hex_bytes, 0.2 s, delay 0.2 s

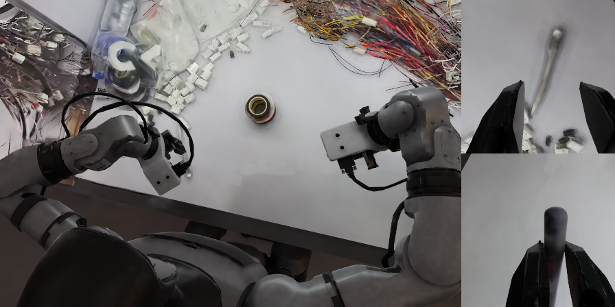R 47 626 64, -46 87 -20, -31 5 95, 15. L -294 635 61, 6 99 -11, -87 0 -49, 44. Camera 708, -26 96 10, 97 26 0

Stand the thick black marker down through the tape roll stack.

9828FF820708AB8901FFF80080080080080080073B
